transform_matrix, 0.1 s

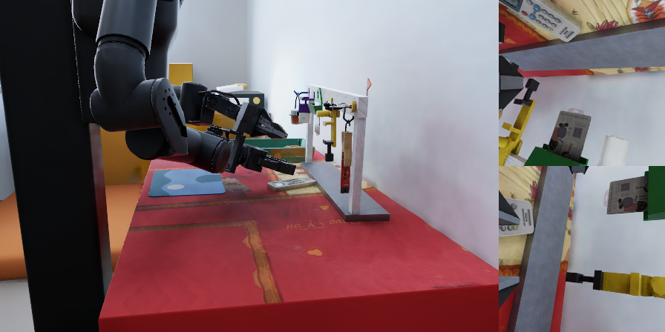R 326 -49 71, 94 14 -32, 16 -99 3, 52. L 334 46 140, 77 -53 -36, 43 1 90, 0. Camera 73 -1070 334, 15 96 -24, 99 -15 0
right matrix: 0.313 0.159 0.936 0.326 0.076 -0.987 0.143 -0.049 0.947 0.026 -0.321 0.071; gripper: 0.052
left matrix: 0.477 0.431 0.766 0.334 0.845 0.014 -0.534 0.046 -0.241 0.902 -0.358 0.140; gripper: 0.000

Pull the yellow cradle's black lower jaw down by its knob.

right matrix: 0.380 0.246 0.891 0.302 0.111 -0.969 0.220 -0.043 0.918 0.015 -0.396 0.061; gripper: 0.065
